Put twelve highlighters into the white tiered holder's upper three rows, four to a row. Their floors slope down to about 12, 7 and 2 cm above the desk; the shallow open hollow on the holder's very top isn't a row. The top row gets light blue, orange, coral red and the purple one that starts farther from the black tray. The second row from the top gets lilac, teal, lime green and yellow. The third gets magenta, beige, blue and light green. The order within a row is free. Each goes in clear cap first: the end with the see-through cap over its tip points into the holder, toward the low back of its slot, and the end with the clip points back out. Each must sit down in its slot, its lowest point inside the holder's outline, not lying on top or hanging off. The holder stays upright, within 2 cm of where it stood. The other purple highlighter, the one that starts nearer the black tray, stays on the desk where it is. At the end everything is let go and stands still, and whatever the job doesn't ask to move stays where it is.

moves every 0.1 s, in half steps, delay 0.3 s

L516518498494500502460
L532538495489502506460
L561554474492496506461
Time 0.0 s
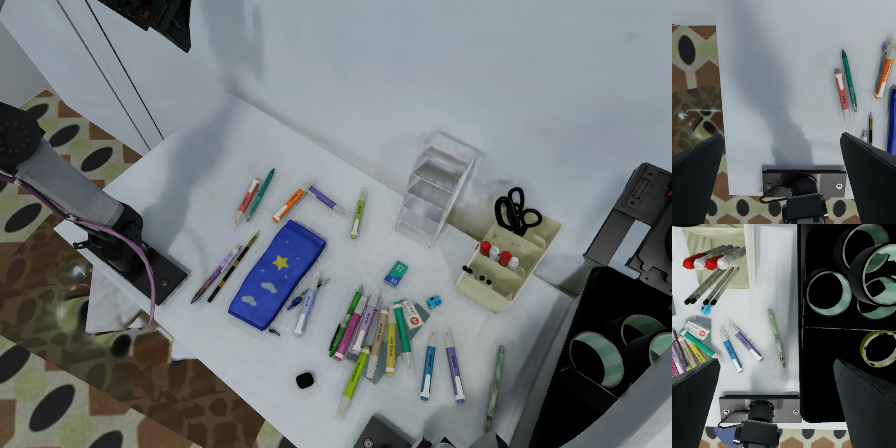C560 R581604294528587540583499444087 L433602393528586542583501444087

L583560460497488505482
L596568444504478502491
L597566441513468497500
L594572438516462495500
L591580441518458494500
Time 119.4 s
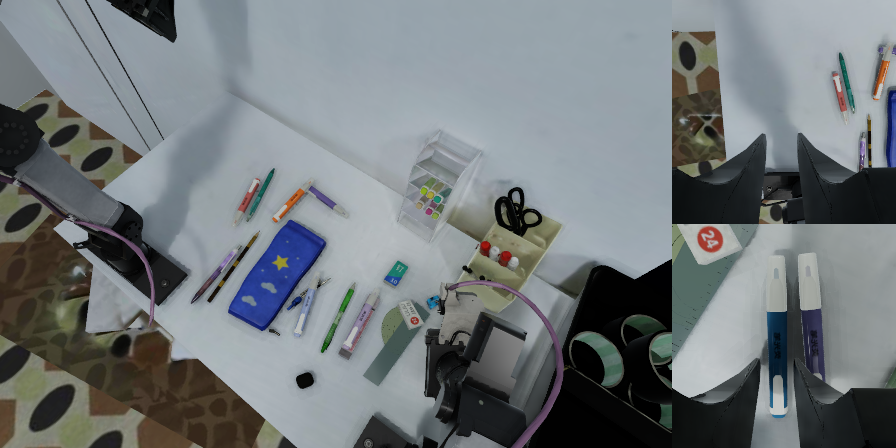C560 R543678282502586551600500496025 L434601393529585543582501442022

R502504496
R502504496
R502502496
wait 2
R500502497500500500475
R500502497500500500475
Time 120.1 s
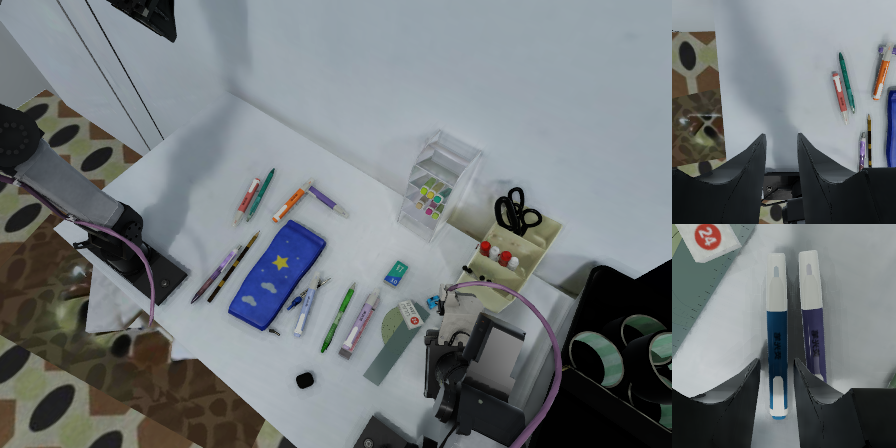C560 R543679282502586550600500496025 L434601393529585543582501442022

R499502498498500501488
R499502498498500501488
R499502498498500501488
R507468515509500498490
R515434534518500494490
R495414535509494498490
R478402540501488504490
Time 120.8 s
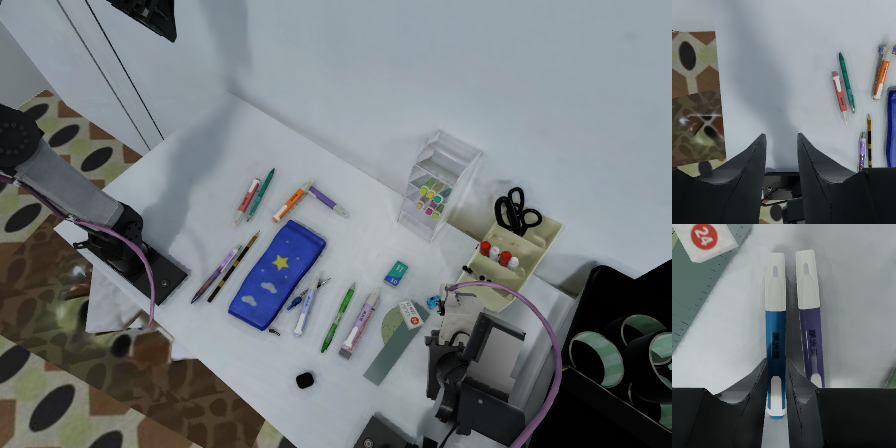C560 R543679282503587550600499496012 L434601393529585543582501442022

R459430581499494508490
R450462621502504512490
R440476650505516509490
R436474658508524507490
R434470667514530502490
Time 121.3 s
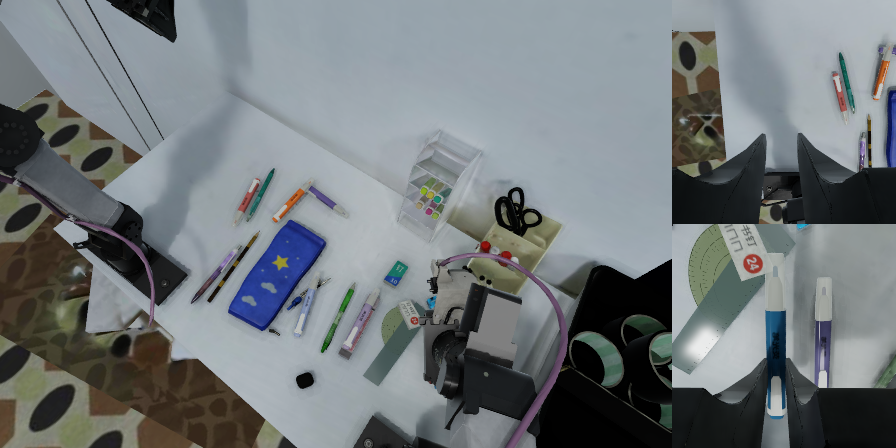C560 R538669289496588547600502505013 L434601393529585543582501443022

R434468672520532499490
R434478667520532499490
R434488662520532497490
R447504633515528496490
R462514607512526496490
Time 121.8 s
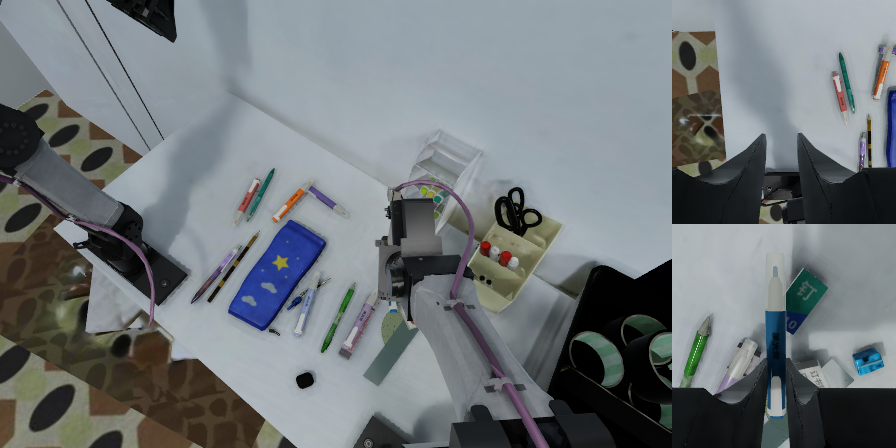C560 R523670319497588547600504499013 L434601393529585543582501443022

R484520566506520495490
R492518545503514498490
R495508532503510498490
R497504528504506499490
R496504521
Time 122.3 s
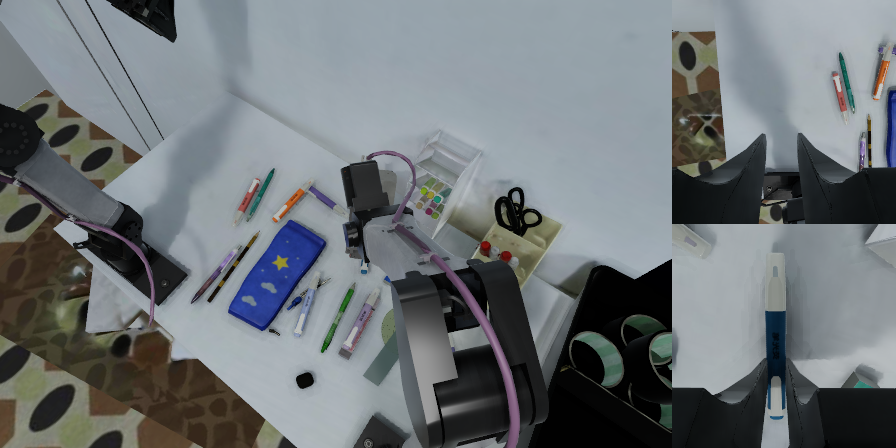C560 R514678337506588547599500488013 L434601393529585543582501443022

R496504514
R496504514
R496504514
R496504514
R496504514
R496504514
R496504508
R497504502
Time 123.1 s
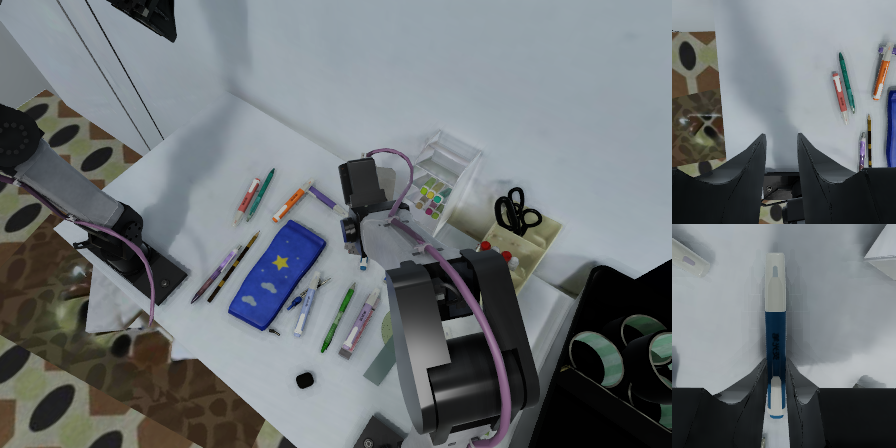C560 R514679340507587548599499486013 L434601393529585543582501443022

R497504500
R497504500
R497504500
R497504500
R497504500
R497504500
R497504500
R497504500
R497504500
R497504500498500501518 L515518493494502502508
R497504500498500501518 L532536485487504506508
R500486490501500502515 L560548466488498507500
R502468480505500503500 L580552450492492506500
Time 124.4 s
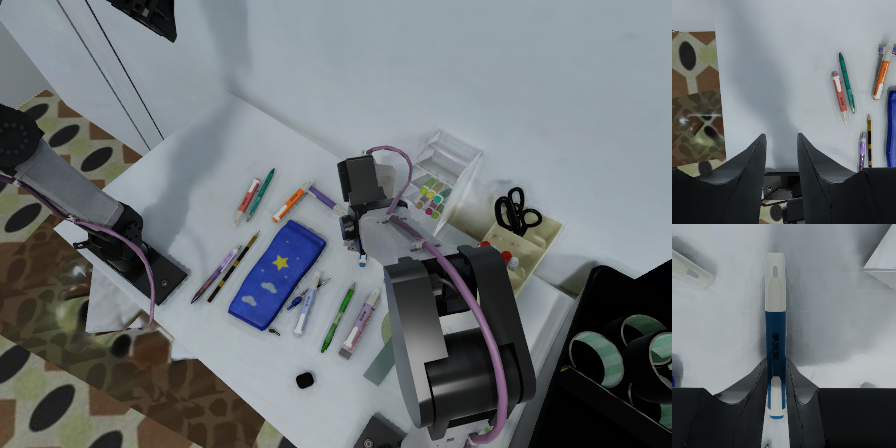C560 R514679341508587549599499485014 L434601393529585543582501442024

R502432473512498498500 L592556440497478505500
R502396468518498496500 L591556438502468503500
R535360467518502491500 L589558435507462499500
R574344462513510487500 L583564431509460498500
R612348455507518489500 L584570429510460497500
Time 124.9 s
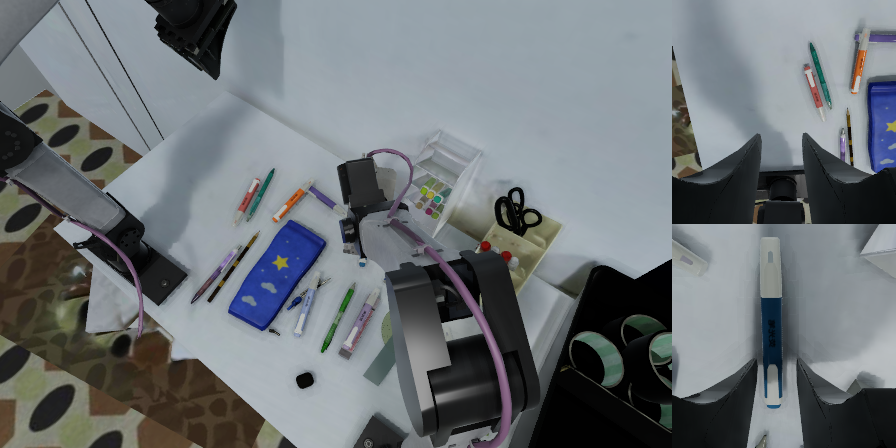C560 R514677338509587548599499485030 L451613384526590535579501439030

R635346464511522494500 L586574432513460497500
R639344464514524499500 L590582436513460497500
R636348459514522502500 L593588437515460496500
R626352453517520505500 L593588437517460492500
R623354449518518506500 L594586436518462491500
